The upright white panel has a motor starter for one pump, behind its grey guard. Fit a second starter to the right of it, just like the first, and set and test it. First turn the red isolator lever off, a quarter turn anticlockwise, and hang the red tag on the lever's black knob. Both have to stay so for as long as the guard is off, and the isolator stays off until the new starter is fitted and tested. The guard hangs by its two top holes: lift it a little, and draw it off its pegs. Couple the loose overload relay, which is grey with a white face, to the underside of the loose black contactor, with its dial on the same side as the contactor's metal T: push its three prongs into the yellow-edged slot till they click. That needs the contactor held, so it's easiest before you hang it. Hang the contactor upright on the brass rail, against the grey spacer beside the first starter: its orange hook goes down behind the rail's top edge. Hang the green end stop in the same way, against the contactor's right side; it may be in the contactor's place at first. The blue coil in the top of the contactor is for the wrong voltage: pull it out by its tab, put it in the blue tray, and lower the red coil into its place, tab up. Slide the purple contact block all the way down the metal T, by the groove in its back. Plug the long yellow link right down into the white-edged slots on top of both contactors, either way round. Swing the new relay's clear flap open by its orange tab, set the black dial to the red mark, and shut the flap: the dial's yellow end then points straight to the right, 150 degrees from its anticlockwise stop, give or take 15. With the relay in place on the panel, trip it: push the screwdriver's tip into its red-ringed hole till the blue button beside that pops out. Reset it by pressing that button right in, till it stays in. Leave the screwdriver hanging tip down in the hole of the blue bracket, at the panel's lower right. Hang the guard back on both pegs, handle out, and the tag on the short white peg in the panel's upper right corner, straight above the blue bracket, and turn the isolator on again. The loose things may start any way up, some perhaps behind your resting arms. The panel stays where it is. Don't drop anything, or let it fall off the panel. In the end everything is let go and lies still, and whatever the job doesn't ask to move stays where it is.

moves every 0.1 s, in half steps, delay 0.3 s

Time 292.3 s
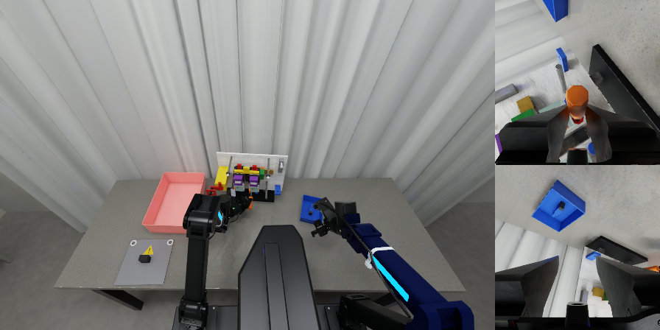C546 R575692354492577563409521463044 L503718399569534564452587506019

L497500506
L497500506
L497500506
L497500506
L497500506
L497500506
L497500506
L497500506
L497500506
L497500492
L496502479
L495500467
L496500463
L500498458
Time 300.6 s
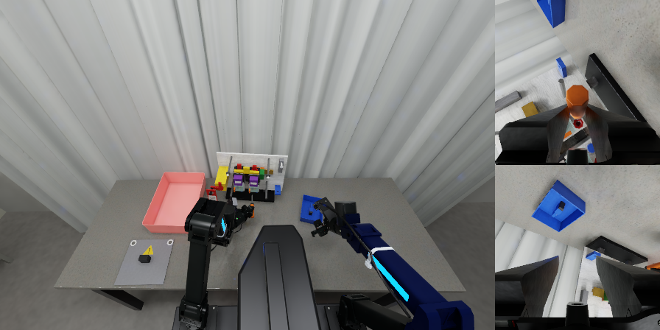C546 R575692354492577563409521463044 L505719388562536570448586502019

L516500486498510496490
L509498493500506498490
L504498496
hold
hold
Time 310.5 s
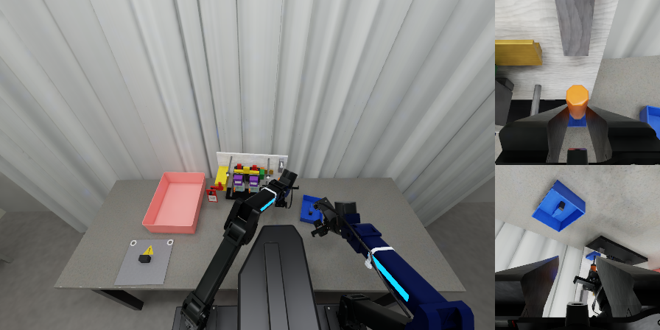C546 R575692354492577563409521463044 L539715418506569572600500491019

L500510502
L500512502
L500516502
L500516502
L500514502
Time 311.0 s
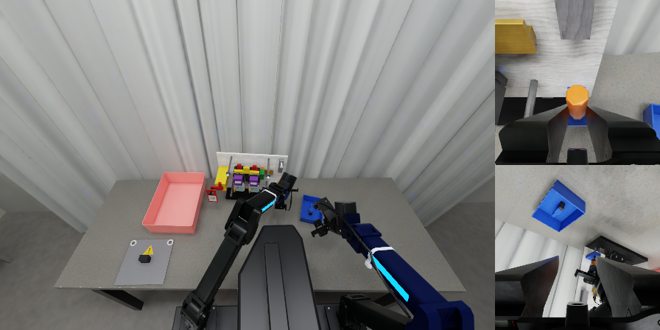C546 R575692354492577563409521463044 L539718418506569572600500491019

L500508502
L500504502
hold
hold
L500502500500500498516
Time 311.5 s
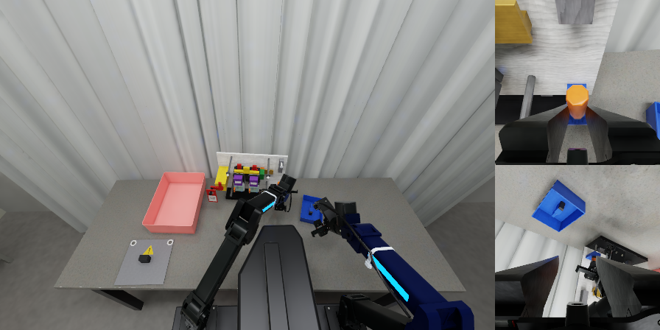C546 R575692354492577563409521463044 L539720418506569572600500491019

L500502500500500498516
L500500502500500500514
hold
hold
L498504498
L498504498
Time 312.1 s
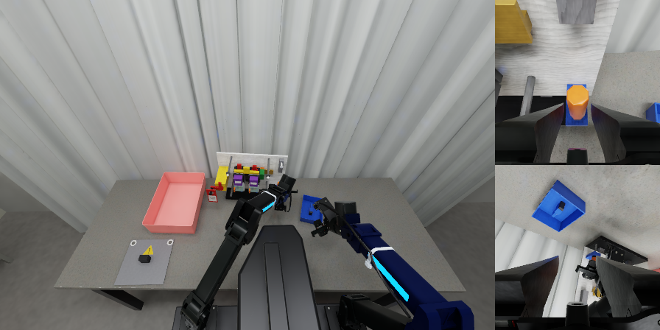C546 R575692354492577563409521463044 L539720418507568573600499491034

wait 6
L499486486
L499472472
L493444451500498496500
L490422439503494494500
L469442445501484490500
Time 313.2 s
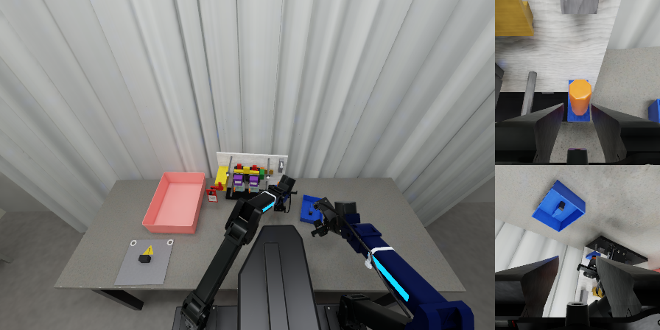C546 R575692354492577563409521463044 L536720414505571570600501491034

L450468455497476488500
L449490469495476489500
L442490474495472487505
L439490470495470485505
L445490472495472485500
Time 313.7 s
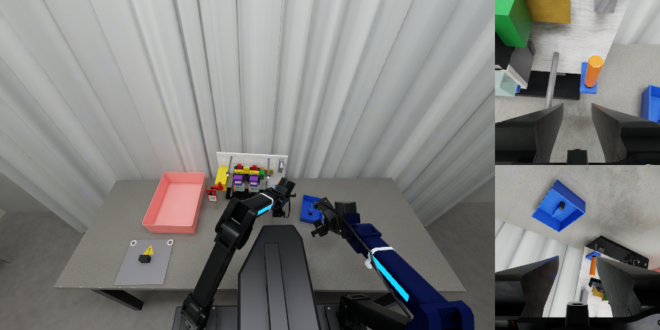C546 R575692354492577563409521463044 L529713402502573568600496502034

L442492474495470485500
L439494470495468485500
L445494472495472487500
L445494472495472485505
L441494470496468483505
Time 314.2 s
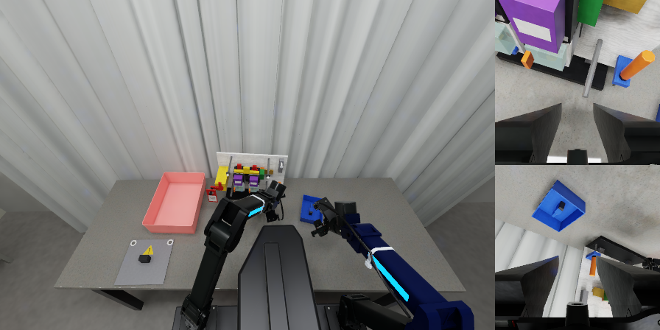C546 R575692354492577563409521463044 L515713395494577563596488525038

L448494475497472488500
L448496475497472486500
L443498470497468486500
L448496475497472486500
L450496475497472486505
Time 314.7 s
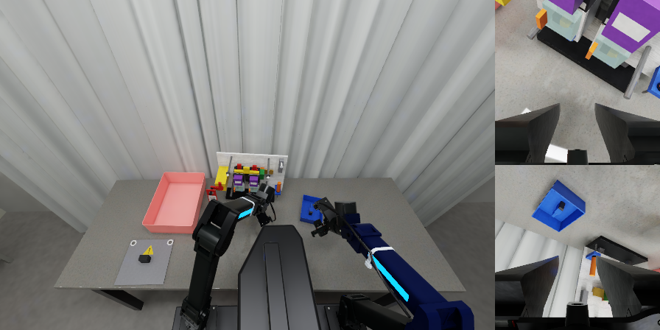C546 R575692354492577563409521463044 L500714387485581557586481548042

L445498470498468484505
L452498475497472486500
L450498475497472486500
L447500470498470484500
L454498475497474486500
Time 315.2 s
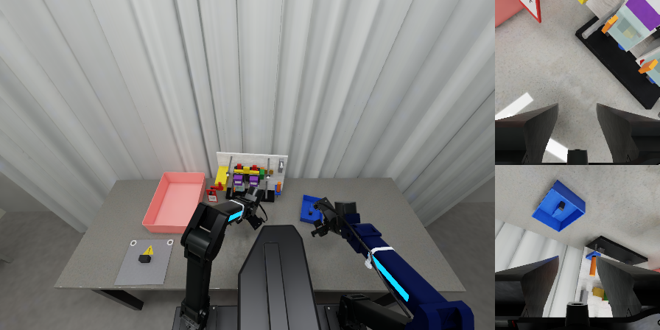C546 R575692354492577563409521463044 L487715381480584551572477566047

L454498477497472486505
L449500473498468484505
L454500477499472488500
L454502475499472488500
L449502473500468484500
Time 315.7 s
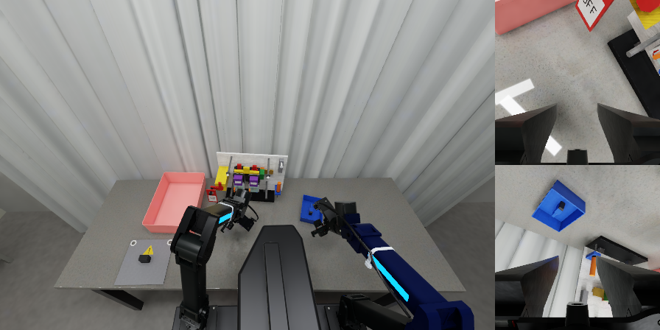C546 R575692354492577563409521463044 L472717374476588542550474582051

L458498480499474486500
L456500479501472488505
L448504475499468486505
L458502482501472488500
L458500482501472486500
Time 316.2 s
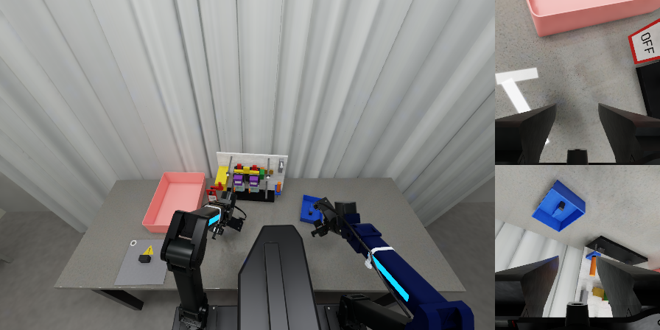C546 R575692354492577563409521463044 L460719367474590534528473592054

L452502477502468484500
L460500482501474488500
L460502482501472488505
L450504477501466486505
L460502482501472490500
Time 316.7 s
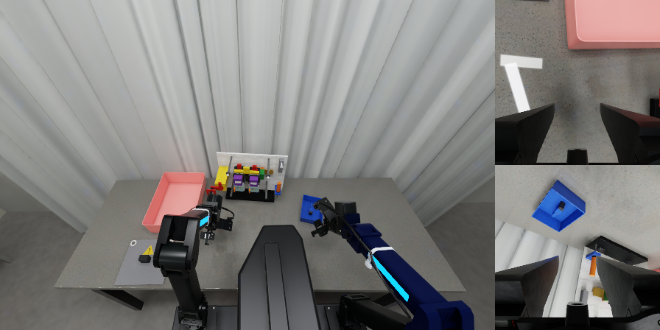C546 R575692354492577563409521463044 L448721362474593527504473596056

L460502482501472490500
L452506479501468486500
L459504484501474490500
L461506484501474488500
L452508481501466486500
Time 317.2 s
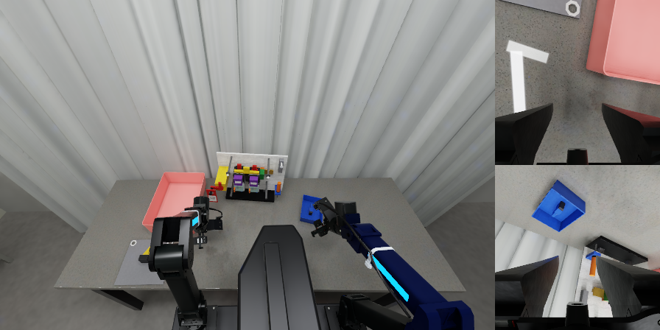C546 R575692354492577563409521463044 L437723357475595520480474595060

L461504486501474490500
L463504486501474490500
L453508483501466486500
L434512475501456486500
L436512477501456486500
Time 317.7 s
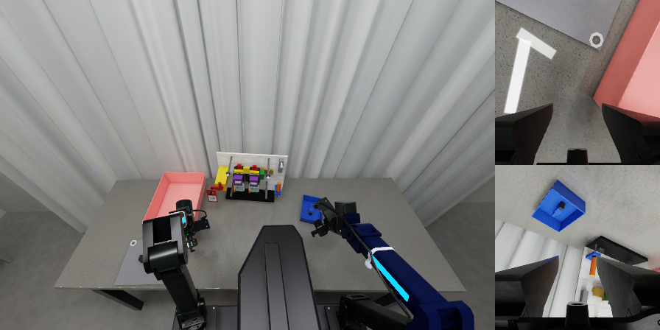C546 R575692354492577563409521463044 L427725353478596514459477588060

L440512480503458486500
L440512480503458486500
L438514480501456486500
L440514482501456486500
L440514482501456486500
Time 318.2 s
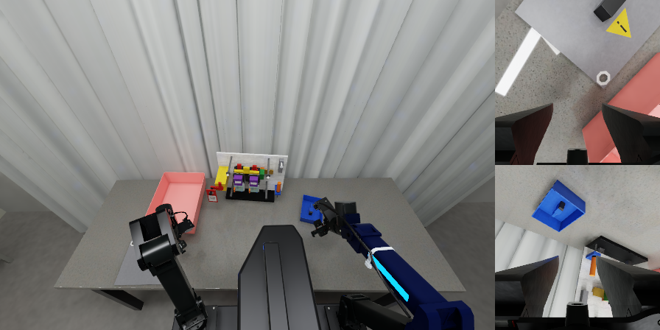C546 R575692354492577563409521463044 L409730345483598506426484566060

L441514484501456488500
L441514484503456488500
L441514484503456488500
L465506492503472490500
L472506495501476492500
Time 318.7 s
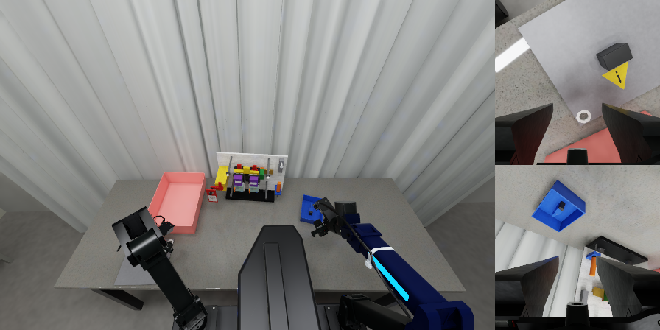C546 R575692354492577563409521463044 L395734341490599500408491539060

L472508495501474490500
L466508495503472492500
L478502496503482494500
L486502501503486494500
L486502501503486494500
